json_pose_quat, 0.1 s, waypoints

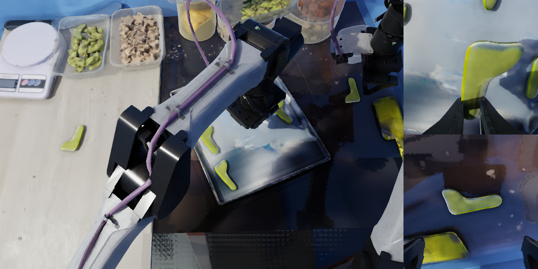R 416 -409 52, -1 0 -100, 94 -33 -1, 83. L 347 -138 47, 3 -6 -100, 51 -86 7, 13. Camera -3 -3 688, 47 -3 -88, -15 -99 -5
{"right": {"position": [0.416, -0.409, 0.052], "rotation": [0.003, -0.817, -0.577, 0.003], "gripper": 0.083}, "left": {"position": [0.347, -0.138, 0.047], "rotation": [0.034, 0.964, 0.263, 0.008], "gripper": 0.013}}

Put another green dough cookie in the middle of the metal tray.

{"right": {"position": [0.416, -0.409, 0.053], "rotation": [0.002, -0.820, -0.573, 0.004], "gripper": 0.084}, "left": {"position": [0.344, -0.135, 0.042], "rotation": [0.023, 0.965, 0.261, 0.011], "gripper": 0.001}}
